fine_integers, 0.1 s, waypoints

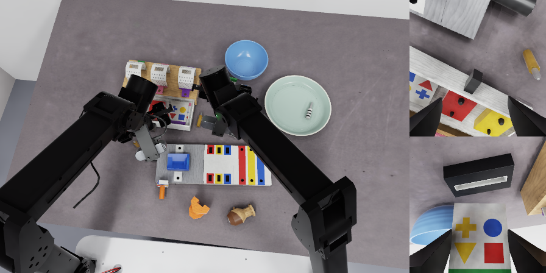R 520 -17 87, 70 2 -72, 10 99 13, 55. L 388 184 72, 26 -1 -96, -44 89 -13, 64. Camera 144 5 763, 31 3 -95, 9 -100 0
52010,-1727,8717,1842,23673,1060,5548,38826,18404,7197,-6858,27998,-1120,6358

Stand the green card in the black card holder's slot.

52161,-1198,8186,128,23568,434,1429,38843,18313,7203,-6814,28015,-1028,6290
